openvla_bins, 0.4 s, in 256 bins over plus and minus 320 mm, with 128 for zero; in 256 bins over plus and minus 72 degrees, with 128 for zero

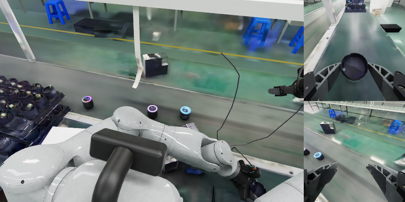R 537 -45 768, -17 -4 98, 97 -15 17, 78. L 398 343 692, 73 62 27, -30 65 -70, 62. Camera 774, 0 -73 -68

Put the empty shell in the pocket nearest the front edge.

128 128 128 128 128 128 255 128 118 119 128 128 128 69
